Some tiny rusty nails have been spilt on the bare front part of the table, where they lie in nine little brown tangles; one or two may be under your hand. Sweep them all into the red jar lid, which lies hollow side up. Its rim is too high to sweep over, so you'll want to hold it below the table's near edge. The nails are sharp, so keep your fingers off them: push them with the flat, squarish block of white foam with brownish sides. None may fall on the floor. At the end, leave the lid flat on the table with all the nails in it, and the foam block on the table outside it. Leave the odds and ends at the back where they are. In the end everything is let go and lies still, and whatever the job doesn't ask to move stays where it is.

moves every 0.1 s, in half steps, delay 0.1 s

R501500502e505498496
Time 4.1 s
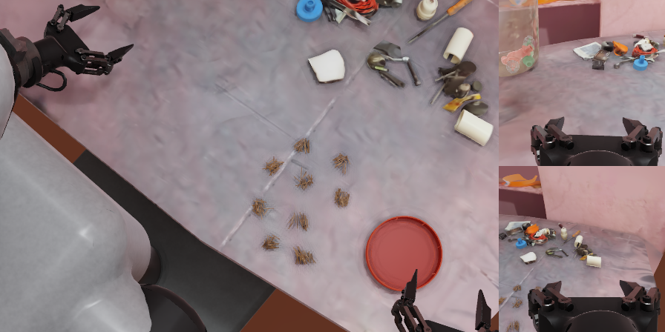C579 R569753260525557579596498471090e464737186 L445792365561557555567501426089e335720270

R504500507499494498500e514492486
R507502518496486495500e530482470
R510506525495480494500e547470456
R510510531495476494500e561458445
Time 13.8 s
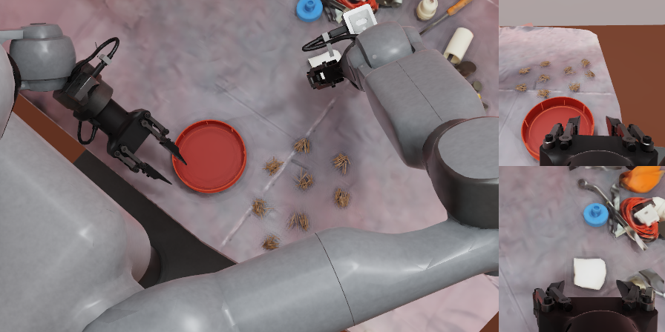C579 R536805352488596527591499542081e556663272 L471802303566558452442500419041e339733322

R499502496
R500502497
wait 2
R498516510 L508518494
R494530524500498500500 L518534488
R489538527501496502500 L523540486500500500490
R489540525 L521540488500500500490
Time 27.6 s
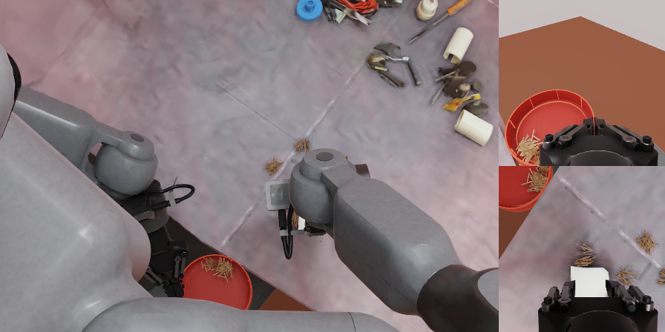C579 R525816290503600502477499597046e563672242 L472823247529558424405504468004e372748329

R443500500499428498490e492476584
R428500482497430500490e489480584
R415500466498430501490
R406500437497446503490
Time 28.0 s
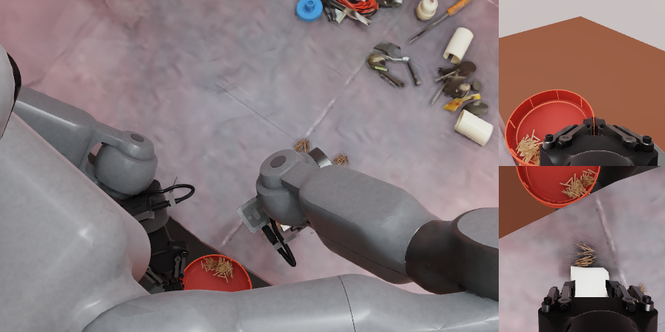C579 R513816289503600504433499574046e561670256 L472823247529558424405504468004e372748329

R404500416496462501490
R409500406496478501490
R415500404497490503490
R458480459497492503490
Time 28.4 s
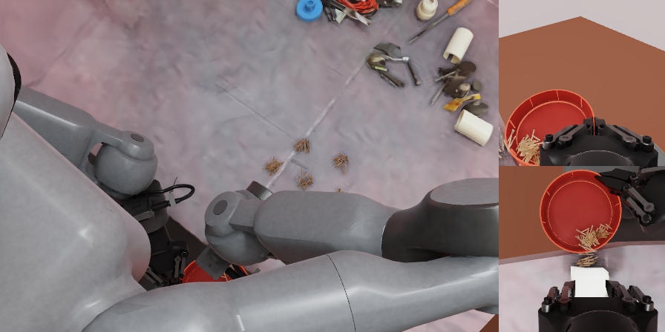C579 R497815274503600505421500561046e559671263 L472823247529558424405504468004e372748329

R496458511495490504490
R533468590502476499490
R542488626503464497490
R546500649506456498490
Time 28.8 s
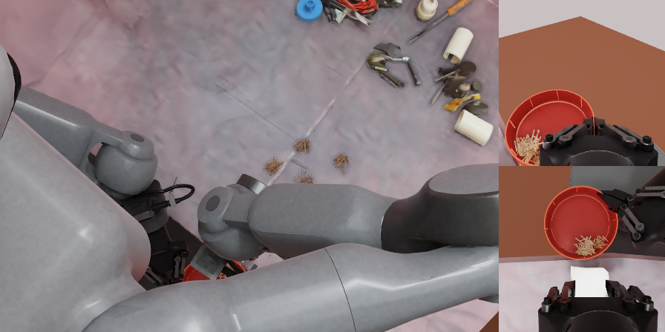C579 R498811283500600501412500547046e557666269 L472823247529558424405504468004e372748329

R545500652506454498490
R547500654505454496490
R547500654503454497490
R540500636503460497490
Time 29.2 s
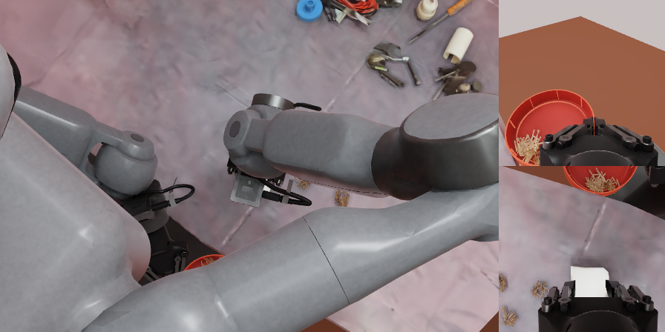C579 R505811311498600502401498514046e551660281 L472823247529558424405504468004e372748329

R539500619505468496490
R519516557503482497490
R509532511e506538498
R497528446497508500490e524534467
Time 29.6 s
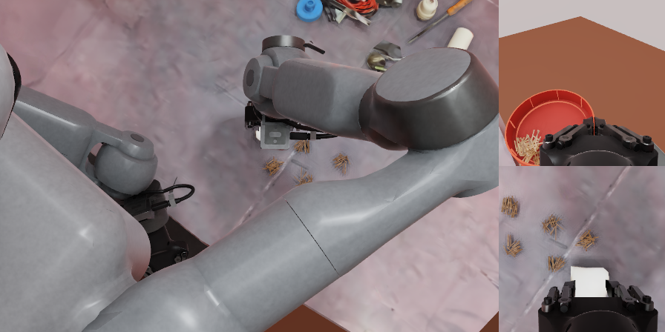C579 R510813325500600504400500500046e547659287 L472823247529558424405504468004e372748329

R498512416498518501490
R492502390498534501490
R488502370497546503490
R473502361495540504490
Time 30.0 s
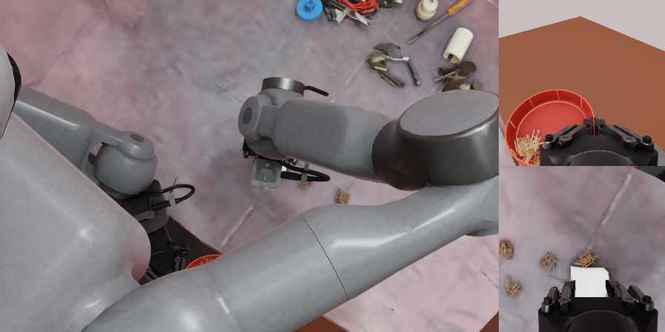C579 R510815310502600505401501517046e553664279 L472823247529558424405504468004e372748329

R465502363497530503490
R451500366497516503490
R446502366495506504490
R448502374
